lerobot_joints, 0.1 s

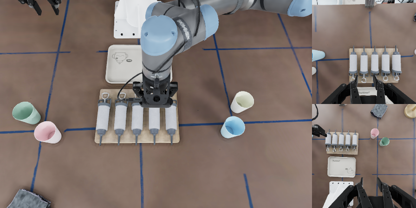R joints 41 -62 143 -134 117 59, 325 -274 351, 0 0 -100, -1 -100 0, 50. L joints -42 -148 -79 -82 -117 -56, 559 48 183, 0 0 -100, -6 -100 0, 52. Camera 861 11 809, -41 6 -91, 6 100 4
{"right_j1.pos": 41.4, "right_j2.pos": -62.3, "right_j3.pos": 142.9, "right_j4.pos": -134.2, "right_j5.pos": 116.5, "right_j6.pos": 58.5, "right_grip.pos": 57, "left_j1.pos": -41.7, "left_j2.pos": -147.6, "left_j3.pos": -78.8, "left_j4.pos": -82.1, "left_j5.pos": -117.4, "left_j6.pos": -56.0, "left_grip.pos": 59}

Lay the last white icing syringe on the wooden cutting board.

{"right_j1.pos": 41.4, "right_j2.pos": -62.3, "right_j3.pos": 142.9, "right_j4.pos": -134.2, "right_j5.pos": 116.5, "right_j6.pos": 58.5, "right_grip.pos": 56, "left_j1.pos": -41.9, "left_j2.pos": -147.1, "left_j3.pos": -81.9, "left_j4.pos": -79.4, "left_j5.pos": -117.4, "left_j6.pos": -56.0, "left_grip.pos": 58}
